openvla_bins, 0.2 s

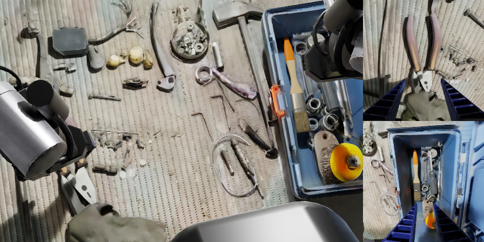R 240 -76 931, -2 6 100, 99 -14 3, 31. L -204 74 1021, 2 19 98, 90 -42 7, 67. Camera 1081, 0 -20 -98

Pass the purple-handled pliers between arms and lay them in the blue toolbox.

128 128 128 128 128 128 78 128 124 130 128 128 128 168
